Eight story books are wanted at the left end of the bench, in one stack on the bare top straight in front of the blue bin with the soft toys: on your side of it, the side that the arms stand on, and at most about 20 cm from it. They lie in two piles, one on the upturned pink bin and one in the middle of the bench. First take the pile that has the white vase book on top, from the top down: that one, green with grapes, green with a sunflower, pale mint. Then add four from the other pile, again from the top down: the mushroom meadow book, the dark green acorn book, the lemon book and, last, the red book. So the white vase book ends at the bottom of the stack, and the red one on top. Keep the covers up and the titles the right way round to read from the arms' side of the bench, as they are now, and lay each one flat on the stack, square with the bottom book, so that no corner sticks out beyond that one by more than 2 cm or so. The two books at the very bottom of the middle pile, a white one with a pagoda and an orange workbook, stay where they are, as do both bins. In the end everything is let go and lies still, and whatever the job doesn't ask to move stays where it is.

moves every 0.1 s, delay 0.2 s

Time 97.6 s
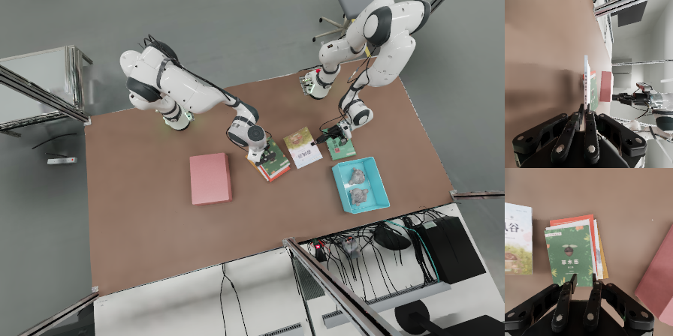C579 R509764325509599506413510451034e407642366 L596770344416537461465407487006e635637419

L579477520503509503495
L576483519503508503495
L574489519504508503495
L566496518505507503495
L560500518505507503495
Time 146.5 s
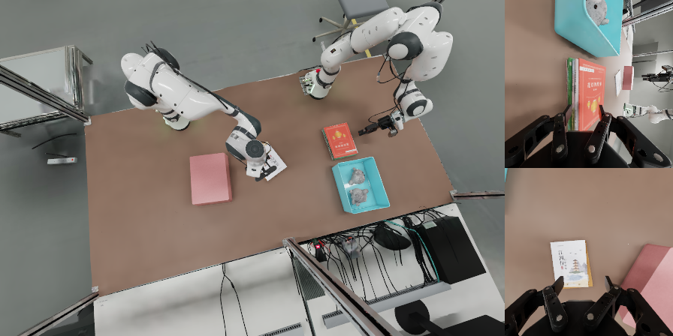C579 R506751303507600505417508445085e406644362 L676775364421556475446417485059e659647419

L516461503503498500511
L512472503503498500513
L509482502503498500500
L506493501503498500500
L503499500503498500500
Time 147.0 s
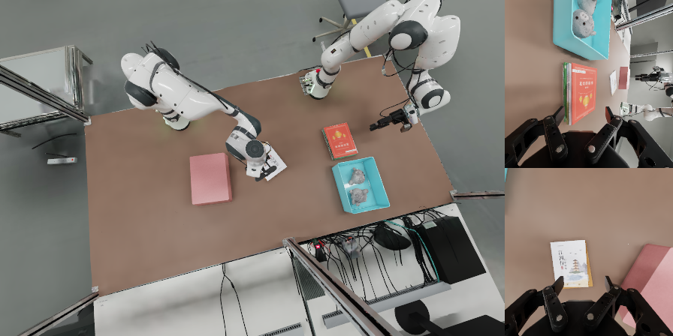C579 R506751303507600505417508445085e406644362 L682760366422557475445418485085e657642425

L502501499503499500500
L502502499503499501500
L502502499503499501500
L502502499503499500500
L503502499503499500500
L502503499
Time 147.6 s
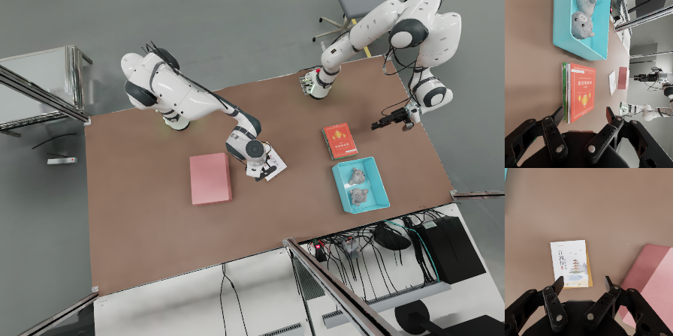C579 R506751303507600505417508445085e406644362 L682758366422557475445418485086e657641426

L502503499
L501503499
L500503499
L500503499
L500503499
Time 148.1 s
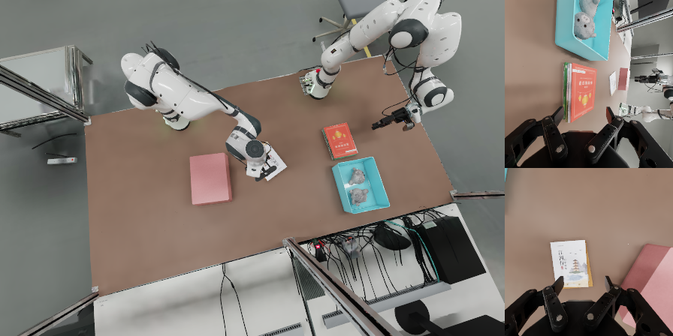C579 R506751303507600505417508445085e406644362 L683758366422557475445418482086e657641426

hold
hold
hold
hold
hold
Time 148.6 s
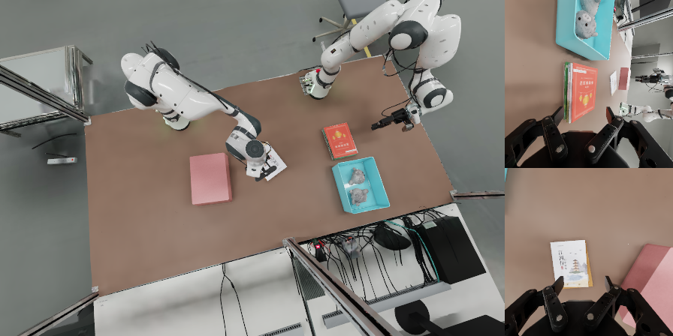C579 R506751303507600505417508445085e406644362 L683759366422558476445418482086e657642425

hold
hold
hold
hold
hold
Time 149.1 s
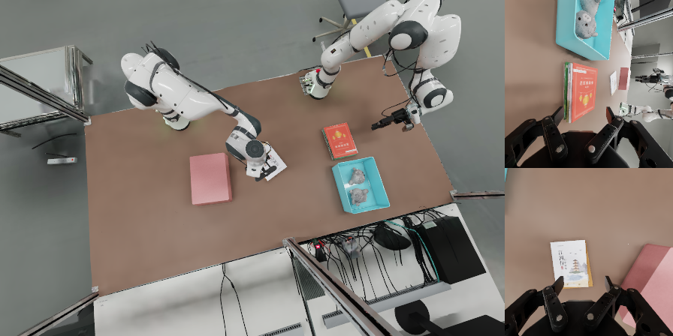C579 R506751303507600505417508445085e406644362 L683759366422558476445418482086e657642425

hold
hold
hold
hold
hold
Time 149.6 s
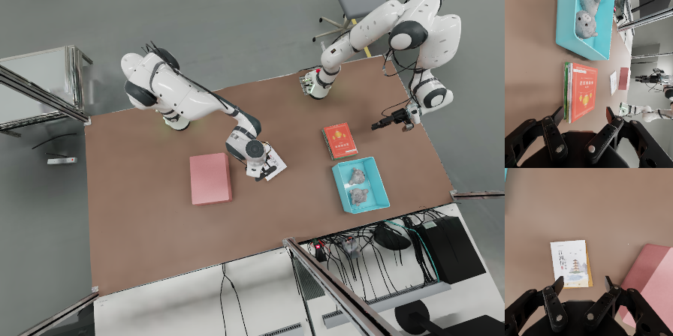C579 R506751303507600505417508445085e406644362 L683759366422558476445418482086e657642425

hold
hold
hold
hold
hold
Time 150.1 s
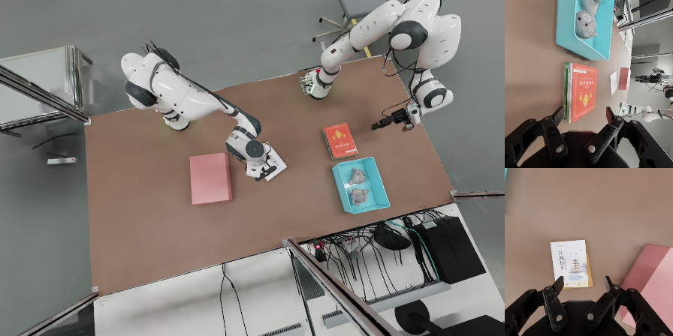C579 R506751303507600505417508445085e406644362 L683759366422558476445418482086e657642425

done
